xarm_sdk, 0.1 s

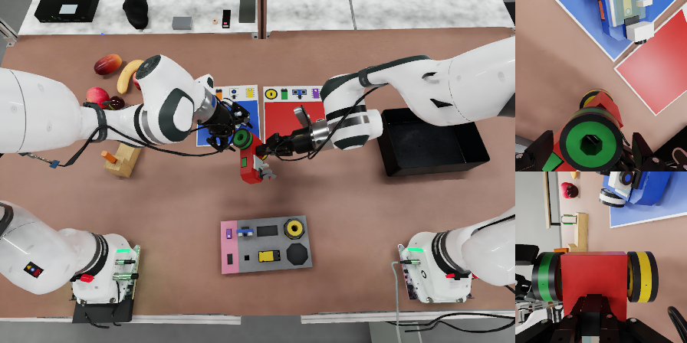R 311 18 165, -2 90 -43, 1 -43 -90, 19. L 338 80 200, 0 -47 -88, 73 -60 32, 85. Camera -56 18 936, 36 1 -93, 0 -100 -2
right.set_servo_cartesian([311.4, 17.7, 164.6, -115.3, 0.1, 1.2])
right.set_gripper_position(184)
left.set_servo_cartesian([337.8, 80.0, 199.9, 159.9, 20.1, 43.3])
left.set_gripper_position(802)

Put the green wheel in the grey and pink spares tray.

right.set_servo_cartesian([311.2, 17.9, 164.8, -115.3, 0.1, 1.2])
right.set_gripper_position(0)
left.set_servo_cartesian([337.6, 79.9, 199.8, 159.9, 20.1, 43.3])
left.set_gripper_position(766)
